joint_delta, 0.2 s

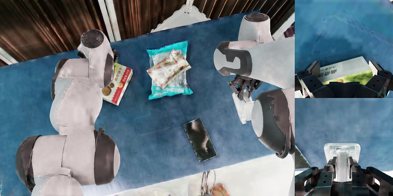R joints -7 48 -7 -107 -2 126 -58, 459 -390 122, -50 -1 -86, 3 -100 -1, 19. L joints -13 75 0 -70 -2 146 -96, 687 89 26, 1 -2 -100, 63 -77 3, 85. Camera 252 17 1245, 23 -5 -97, -21 -98 0

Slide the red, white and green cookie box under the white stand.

R500500500500500500500481 L488426511356488559458501
